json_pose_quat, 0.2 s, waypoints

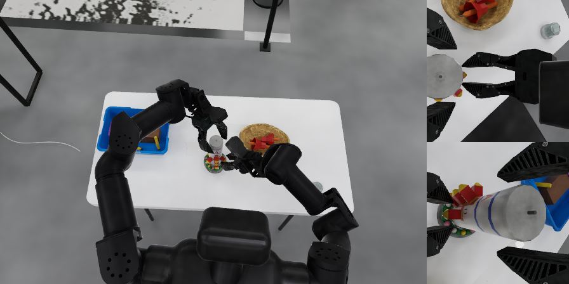R 456 7 143, 32 47 -82, 83 -56 0, 33. L 486 50 227, -28 -40 -87, -82 57 0, 77. Camera -26 35 1298, 44 3 -90, 9 -100 1
{"right": {"position": [0.456, 0.007, 0.143], "rotation": [0.139, -0.844, -0.447, -0.262], "gripper": 0.033}, "left": {"position": [0.486, 0.050, 0.227], "rotation": [0.223, 0.449, -0.858, 0.116], "gripper": 0.077}}

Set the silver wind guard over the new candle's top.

{"right": {"position": [0.450, -0.002, 0.148], "rotation": [0.140, -0.844, -0.447, -0.262], "gripper": 0.034}, "left": {"position": [0.485, 0.050, 0.227], "rotation": [0.224, 0.448, -0.858, 0.116], "gripper": 0.078}}
